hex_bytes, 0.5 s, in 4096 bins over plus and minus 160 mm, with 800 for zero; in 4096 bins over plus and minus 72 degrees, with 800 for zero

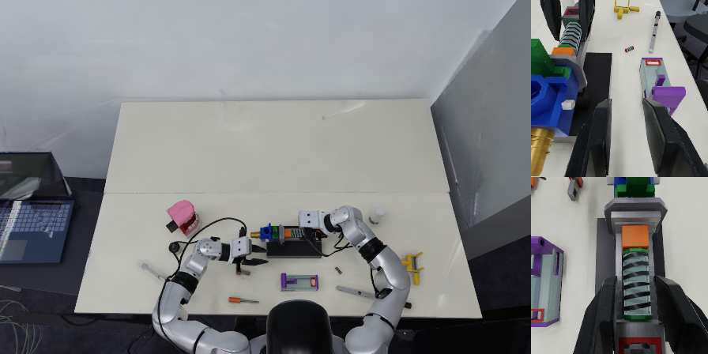R 95 1029 340, -65 76 0, 0 0 100, 28. L -17 1028 269, 92 38 -1, 0 -3 -100, 23. Camera 1138, -1 89 45, 100 1 0

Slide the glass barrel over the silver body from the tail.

8BA7F37528097FE8034A3800800800800800800B90
